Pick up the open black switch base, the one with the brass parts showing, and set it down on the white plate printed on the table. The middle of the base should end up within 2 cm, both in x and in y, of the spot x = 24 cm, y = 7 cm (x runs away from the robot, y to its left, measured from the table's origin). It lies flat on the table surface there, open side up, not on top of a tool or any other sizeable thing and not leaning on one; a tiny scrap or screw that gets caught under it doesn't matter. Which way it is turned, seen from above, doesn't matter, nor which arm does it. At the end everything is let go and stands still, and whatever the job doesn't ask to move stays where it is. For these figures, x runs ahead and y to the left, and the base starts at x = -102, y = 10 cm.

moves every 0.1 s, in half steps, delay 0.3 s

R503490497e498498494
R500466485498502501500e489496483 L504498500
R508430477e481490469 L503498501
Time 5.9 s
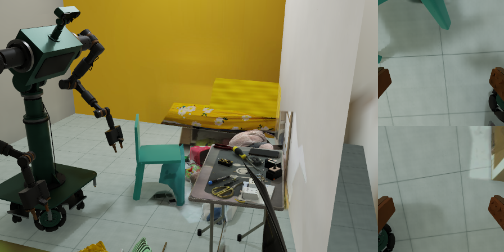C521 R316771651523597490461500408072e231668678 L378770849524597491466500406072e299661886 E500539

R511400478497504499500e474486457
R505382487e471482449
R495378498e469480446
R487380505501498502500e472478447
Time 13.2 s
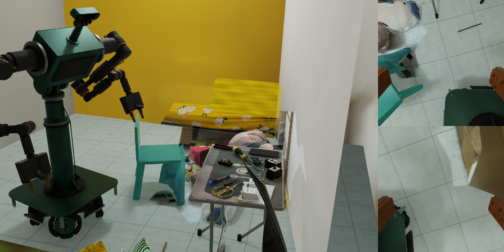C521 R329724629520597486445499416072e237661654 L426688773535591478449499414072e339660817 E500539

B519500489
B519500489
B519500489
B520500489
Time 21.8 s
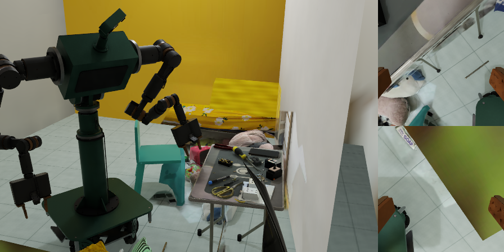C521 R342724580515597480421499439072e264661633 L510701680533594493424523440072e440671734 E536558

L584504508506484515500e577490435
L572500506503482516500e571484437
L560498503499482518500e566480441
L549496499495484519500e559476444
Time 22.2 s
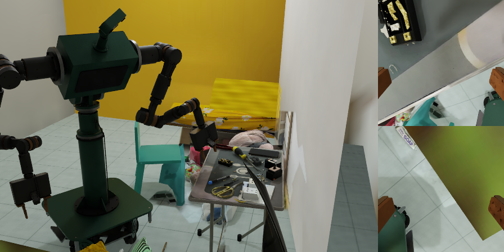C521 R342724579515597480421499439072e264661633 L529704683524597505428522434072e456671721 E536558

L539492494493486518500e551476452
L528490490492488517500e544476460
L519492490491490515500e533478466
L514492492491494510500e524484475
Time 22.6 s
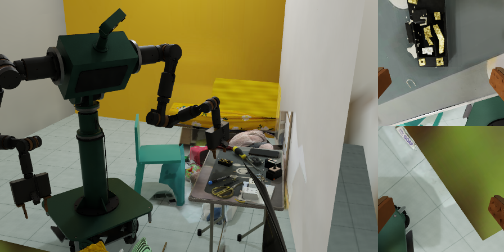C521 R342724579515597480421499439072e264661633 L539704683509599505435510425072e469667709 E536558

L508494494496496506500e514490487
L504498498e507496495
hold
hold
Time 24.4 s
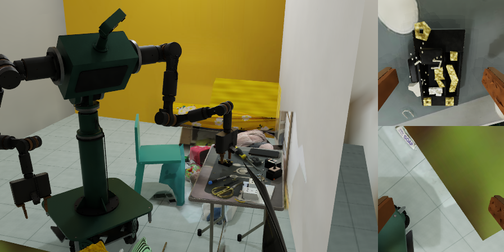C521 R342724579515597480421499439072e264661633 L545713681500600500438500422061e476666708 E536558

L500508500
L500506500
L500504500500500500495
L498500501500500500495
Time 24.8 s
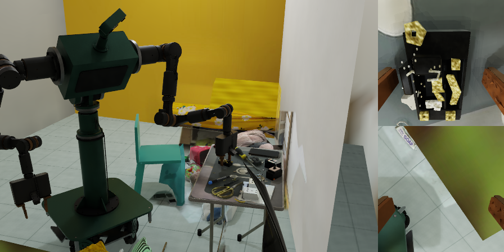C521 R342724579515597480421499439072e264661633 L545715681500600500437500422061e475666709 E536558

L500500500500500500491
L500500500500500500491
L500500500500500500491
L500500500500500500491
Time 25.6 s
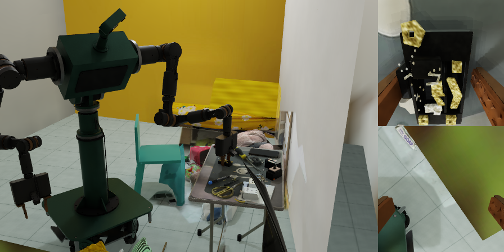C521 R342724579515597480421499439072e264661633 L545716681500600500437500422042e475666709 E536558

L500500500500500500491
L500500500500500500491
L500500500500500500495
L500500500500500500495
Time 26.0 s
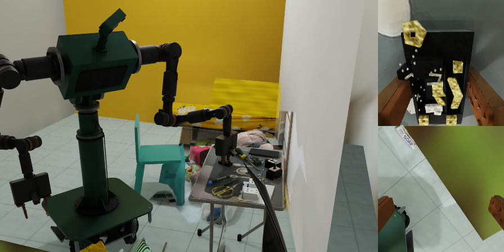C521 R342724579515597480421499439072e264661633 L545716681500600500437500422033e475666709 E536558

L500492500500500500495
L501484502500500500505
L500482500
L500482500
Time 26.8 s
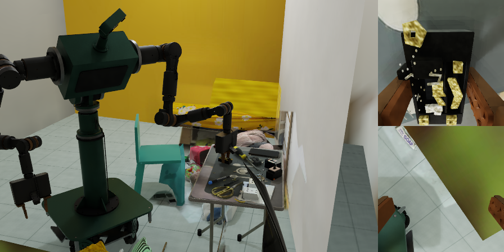C521 R342724579515597480421499439072e264661633 L545711682500600500438500422033e476666708 E536558

L502488499
hold
hold
hold
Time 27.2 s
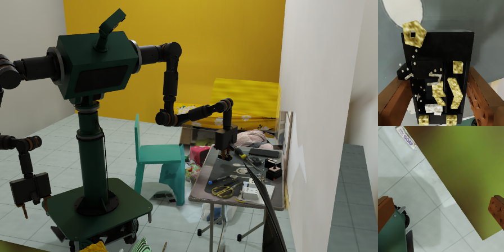C521 R342724579515597480421499439072e264661633 L545708682500600500437500422033e478666708 E536558

L506502493500498500500e506500499
L518504481499492498500e522498501
L535506465499484498500e541496504
L547508456497476499500e560492507
L553508456499472498500e567488509
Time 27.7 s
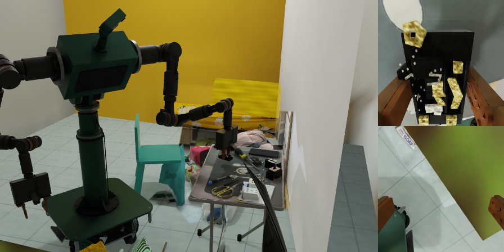C521 R342724579515597480421499439072e264661633 L547708680500600500440500420033e481665709 E536558

L553512462502470499500e569484510
L552512469501468502500e569482510
L544510481501470502500e561482511
L534508488503476501500e545484509
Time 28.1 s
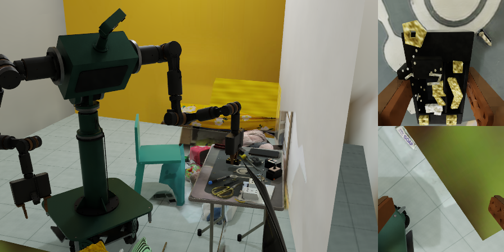C521 R342724579515597480421499439072e264661633 L557711670501600499459500409033e493663710 E536558

L522506495503486501500e529490503
L508500499e510496502
hold
hold
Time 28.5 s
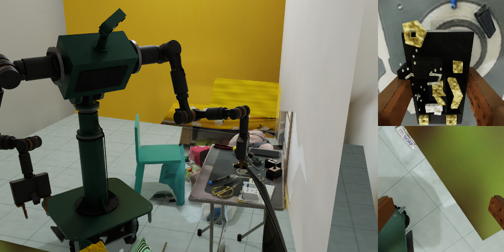C521 R342724579515597480421499439072e264661633 L565713668500600501476501403033e502660712 E536558

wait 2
L500502500
L500506500
L500506500
L500506500
L500504500
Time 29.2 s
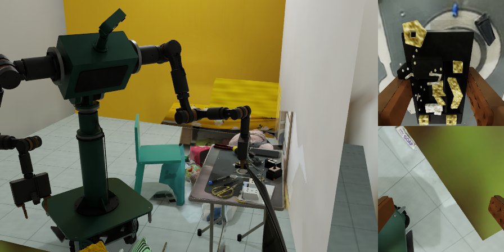C521 R342724579515597480421499439072e264661633 L565713667500600501476501403033e504660712 E536558

L500504500e509504516
L500504500e512504519
L502506504
L501506502
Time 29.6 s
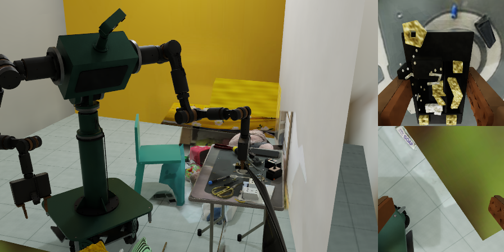C521 R342724579515597480421499439072e264661633 L565714667499600500476500403033e504660713 E536558

L500504500
L500504500
L498504501
L500504500
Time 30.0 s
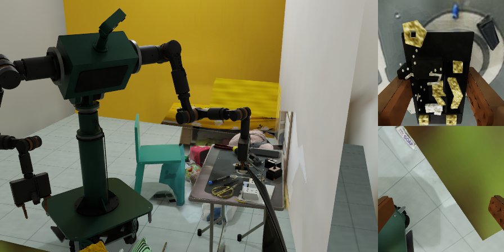C521 R342724579515597480421499439072e264661633 L565715667500600500476500403033e505660715 E536558

L500506500e511502515
L500504500500498500522e510502513
L502502504502498499522
L500500500500500500514
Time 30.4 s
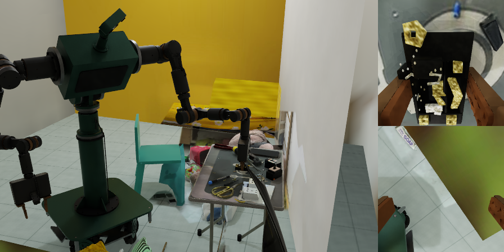C521 R342724579515597480421499439072e264661633 L565716667500600500476500403033e505660715 E536558

hold
hold
hold
hold
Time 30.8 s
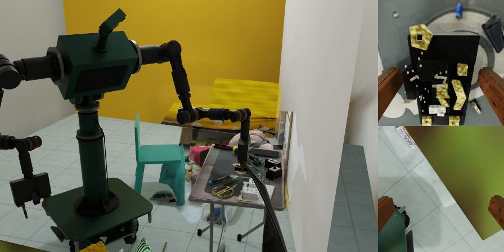C521 R342724579515597480421499439072e264661633 L565716667500600501477501403054e508660717 E536558

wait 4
L504462498e522494510
L504394500e563476532
L502388506e570472536
L505446507e534486518
L504490505
hold
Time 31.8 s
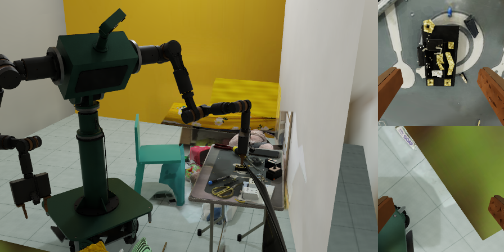C521 R342724579515597480421499439072e264661633 L565699668500600500477500403054e514658720 E536558

hold
hold
hold
hold
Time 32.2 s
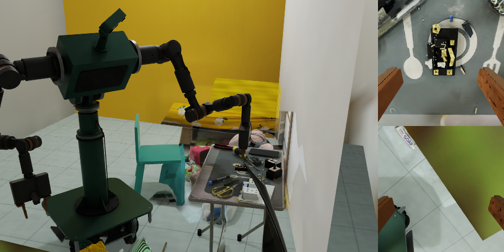C521 R342724579515597480421499439072e264661633 L565698668500600501477501403054e517656722 E536558

hold
hold
hold
hold
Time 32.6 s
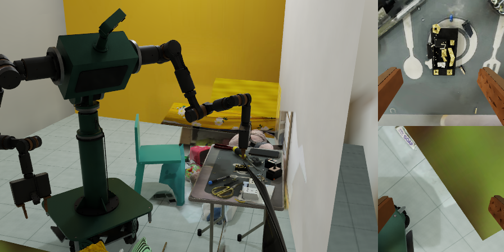C521 R342724579515597480421499439072e264661633 L565698668500600501477501403054e517656722 E536558

hold
hold
hold
hold
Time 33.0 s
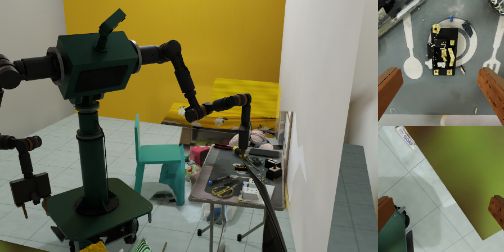C521 R342724579515597480421499439072e264661633 L565698668500600501477501403054e517656722 E536558

done
